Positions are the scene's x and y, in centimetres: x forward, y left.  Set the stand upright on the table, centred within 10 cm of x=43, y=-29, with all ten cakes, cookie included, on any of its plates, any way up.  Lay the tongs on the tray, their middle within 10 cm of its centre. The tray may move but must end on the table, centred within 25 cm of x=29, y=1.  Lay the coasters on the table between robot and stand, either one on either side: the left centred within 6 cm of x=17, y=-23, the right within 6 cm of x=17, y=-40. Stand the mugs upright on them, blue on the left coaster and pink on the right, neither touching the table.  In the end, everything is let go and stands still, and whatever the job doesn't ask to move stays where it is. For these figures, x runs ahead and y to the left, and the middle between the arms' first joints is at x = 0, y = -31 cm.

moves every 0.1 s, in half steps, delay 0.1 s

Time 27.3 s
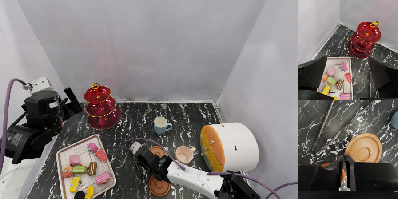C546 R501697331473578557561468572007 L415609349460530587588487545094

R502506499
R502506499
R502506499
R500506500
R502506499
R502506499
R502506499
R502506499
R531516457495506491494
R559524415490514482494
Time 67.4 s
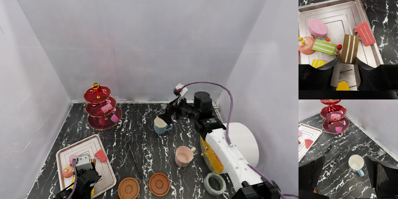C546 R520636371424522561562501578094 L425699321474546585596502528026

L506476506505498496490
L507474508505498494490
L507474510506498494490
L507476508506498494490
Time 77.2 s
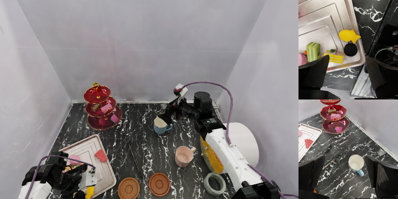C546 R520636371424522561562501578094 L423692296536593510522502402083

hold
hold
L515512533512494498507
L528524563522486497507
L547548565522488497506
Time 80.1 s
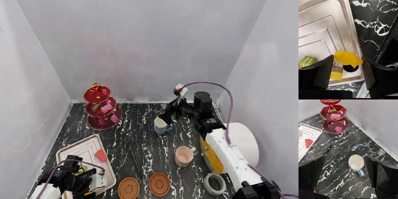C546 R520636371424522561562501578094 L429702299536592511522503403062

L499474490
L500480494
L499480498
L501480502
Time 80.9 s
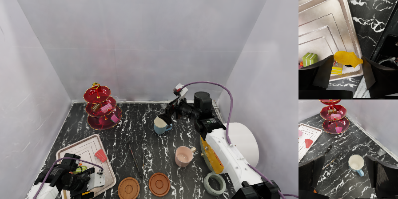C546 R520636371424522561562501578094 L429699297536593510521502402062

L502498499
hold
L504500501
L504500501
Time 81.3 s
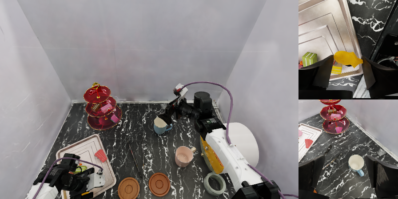C546 R520636371424522561562501578094 L428699297536593509521502402062

hold
hold
hold
hold
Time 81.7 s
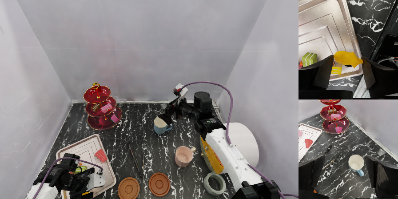C546 R520636371424522561562501578094 L429699297537593509521501402062

L501480535506490492490
L499458571512480484490
L490426623521464474490
L483408654528452468490
L478398666534448467490
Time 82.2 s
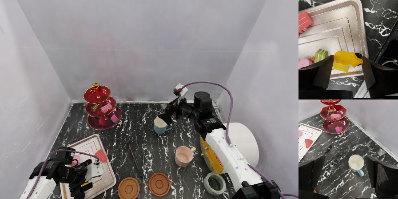C546 R520636371424522561562501578094 L427690310542588521536505407062

L476392667535446466490
L475386663535446466490
L471386664535444464490
L469386663532444463490
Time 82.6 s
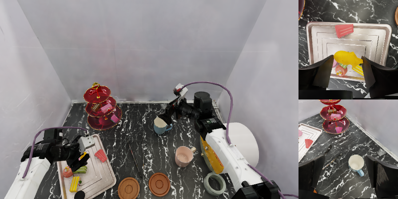C546 R520636371424522561562501578094 L422674334546576546560512421062

L467384663534442462490
L464380662535442464490
L462378661537440463490
L465380656533442465490
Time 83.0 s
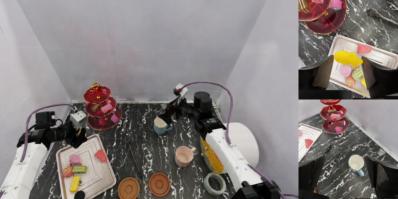C546 R520636371424522561562501578094 L419658356542561567580509441062

L463384652531442465490
L465402637523450472490
L468418621518456478490
L475446587507470487490
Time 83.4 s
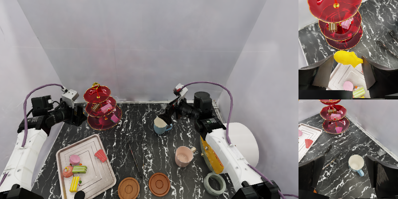C546 R520636371424522561562501578094 L414645375534549580592500461062

L484468564498480494490
L492478561497492499490
L497486570498498501490
L506500594501506502490
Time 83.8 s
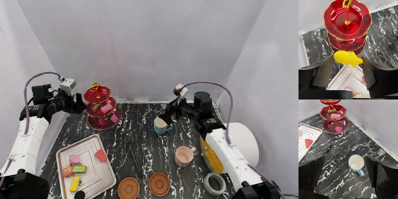C546 R520636371424522561562501578094 L413639385532548582593497464062

L518512612503510503490
L525522614508512504490
L529524606509514503490
L524538583512510505490
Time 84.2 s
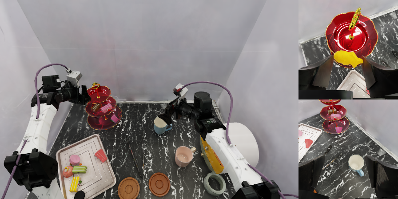C546 R520636371424522561562501578094 L416644401537549579591496459062

L516546571514508504490
L512550551512506505490
L512550546512506505490
L505520530510502505490
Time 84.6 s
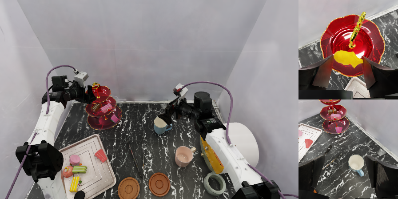C546 R520636371424522561562501578094 L418650407540548578590497456062

L500488513509500503490
L494484506508498504526
L494484506508498504526
L495484506508498504525
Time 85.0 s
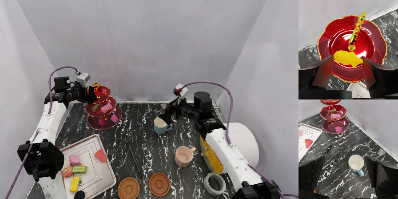C546 R520636371424522561562501578094 L420650408542546578589497454084

L492488507506496505500
L490488507506496505500
L490488507506496505500
L490488507506496505500
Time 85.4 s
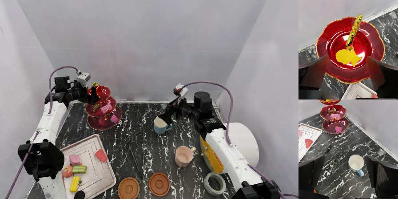C546 R520636371424522561562501578094 L420650408542546578589498454086

L492490507506496505500
L493490504505496503500
L495492504
L497492503
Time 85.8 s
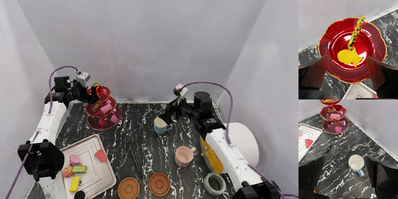C546 R520636371424522561562501578094 L419650409540546579589500455086

L498494501
L502494499
L501496497
L503496497
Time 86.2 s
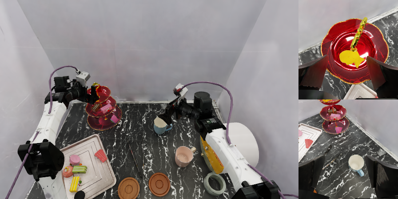C546 R520636371424522561562501578094 L419649409539546580590501456086

L503498497
L503500497
L503500495
L503500495
L503500497
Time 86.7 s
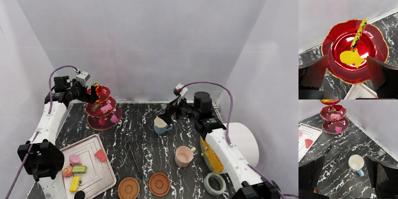C546 R520636371424522561562501578094 L419649409539545580590501456086

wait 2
L504502499
L500484494
L498466488
L488446460499498498500
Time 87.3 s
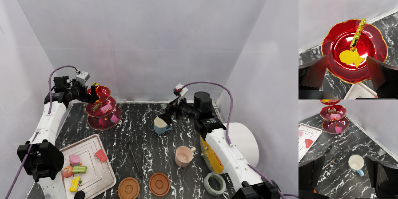C546 R520636371424522561562501578094 L419648409539546580590501456086

L478428436500492500500
L463452394494490502500
L453478362489490504500
L448536353481496508500
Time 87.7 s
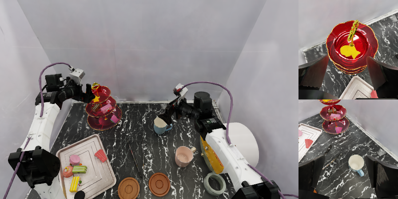C546 R520636371424522561562501578094 L415638396536544582591502459086

L449576363476504512500
L453612376473512513500
L457630381469518514500
L460630378469522514485
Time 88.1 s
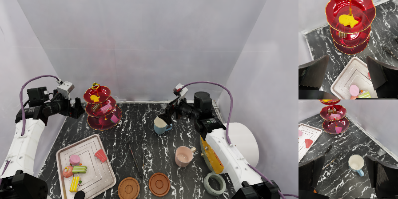C546 R520636371424522561562501578094 L407648375533553578591503459086

L463618373471524513485
L466608370473524515489
L467608368473526513500
L469612365471526513500
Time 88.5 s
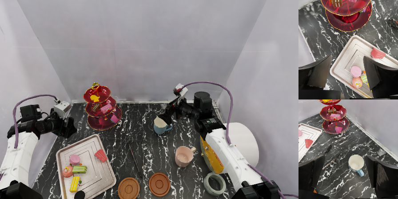C546 R520636371424522561562501578094 L399663356533565569588505453072

L470614365470526511500
L472616362469526510500
L476612361469528508500
L479602371471526507500
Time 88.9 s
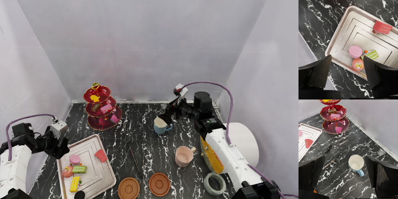C546 R520636371424522561562501578094 L392678337532575558584506446072

L483594379472526505500
L490576400476522503500
L495560418478520503500
L504540444483516499500
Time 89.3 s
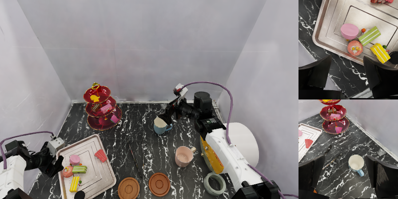C546 R520636371424522561562501578094 L387689323532580550579506439072

L511526461484512497500
L514518471486508494500
L516518472485504492500
L516518472484502490500
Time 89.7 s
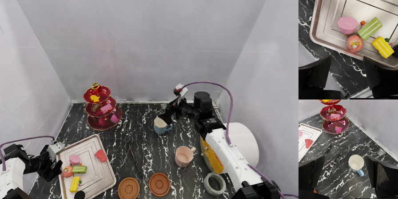C546 R520636371424522561562501578094 L387690322532581549576509436072

L517518474484502490500
L516516476486500490500
L512514479489500491500
L508512487491500492500
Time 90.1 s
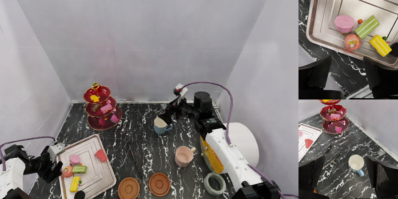C546 R520636371424522561562501578094 L388691320534582545576505435072

L504508492494500495500
L502504499
hold
hold
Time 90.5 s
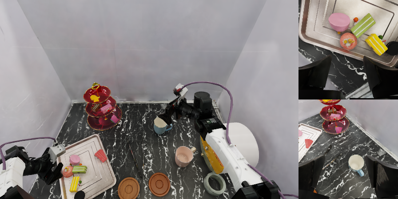C546 R520636371424522561562501578094 L389692319536583543576501435072

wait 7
L492514534508496506506
L486528563516494510506
L495552573516494510500
L508568573513496507500
L509574548508498504500
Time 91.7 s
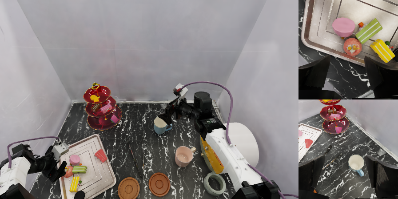C546 R520636371424522561562501578094 L390699325534582546576505435077

L504572526503498501500
L497556511501498502500
L497544505500498500500
L499520496498498501460
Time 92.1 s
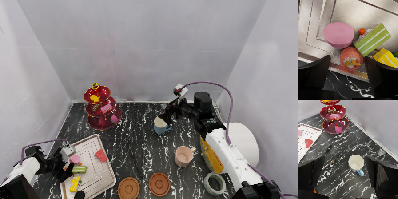C546 R520636371424522561562501578094 L393710326536582544576502435077

L504502486497498497460
L503496489497498499460
L503496491497500499460
L503496495500500500460
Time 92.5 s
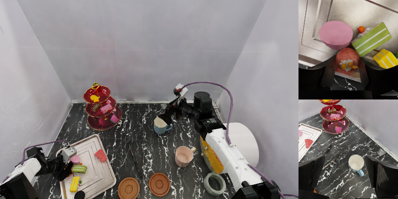C546 R520636371424522561562501578094 L393711325536583543576501435046

L503494495500500500460
L501494496
L501494496
L501480496
L498466494
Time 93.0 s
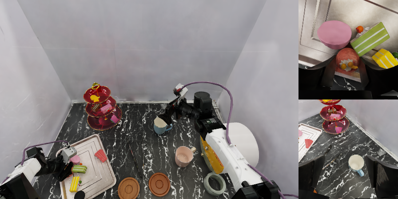C546 R520636371424522561562501578094 L393710324536583543576500435046

L494448494
L489434497
L485432505
L489442504
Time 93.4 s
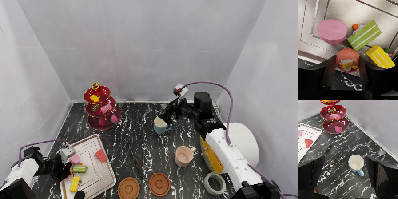C546 R520636371424522561562501578094 L393703323536583543576500435046

L492462502
L494476502
L492482507
L489484512
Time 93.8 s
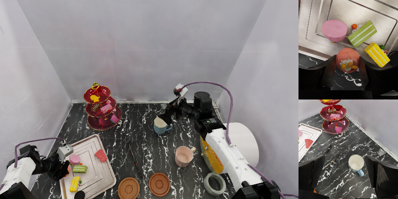C546 R520636371424522561562501578094 L394701322537583541576498435046

L487484512505500503490
L486482515506500505490
L487486512505500503490
L494492508
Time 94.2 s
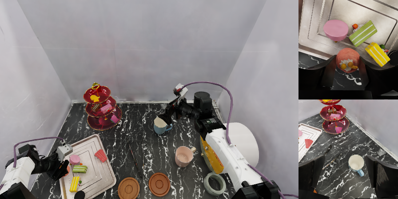C546 R520636371424522561562501578094 L393699323536583543576500435046

hold
hold
hold
L523488520519492488490
L546476540537484476490
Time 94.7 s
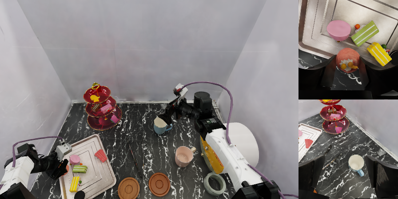C546 R520636371424522561562501578094 L392698323536583543576501435046

L569450552554478466490
L582430560564476463490
L571424572561478466490
L560428580553484469490
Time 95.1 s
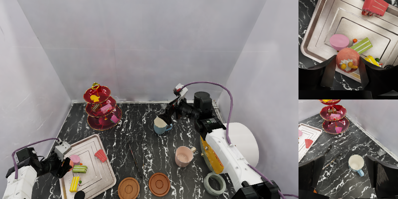C546 R520636371424522561562501578094 L401690329537564567584508446046

L547440584541488470490
L538448582533490473490
L532454589530490476490
L527456592527488479490
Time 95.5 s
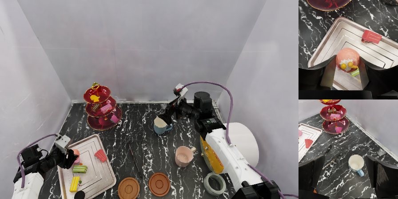C546 R520636371424522561562501578094 L407682340540548578587507452046

L521442607530490482490
L513426617533488484490
L507416632535486485490
L505402643540484488490
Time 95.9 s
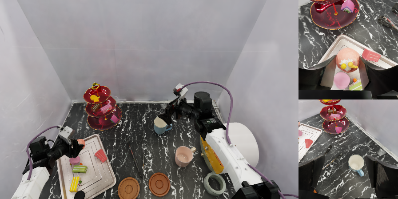C546 R520636371424522561562501578094 L411678353542537582589502454046

L510406648538486486490
L516418646533486484490
L516436627523488487490
L514450607515490489490
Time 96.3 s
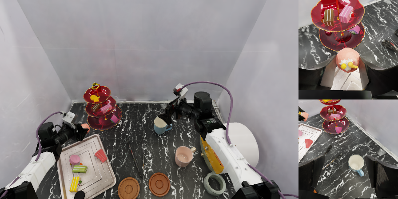C546 R520636371424522561562501578094 L414671373542527587590499456046

L510462581508492493490
L511472568503494497490
L517480574504498499490
L525488587502502499490
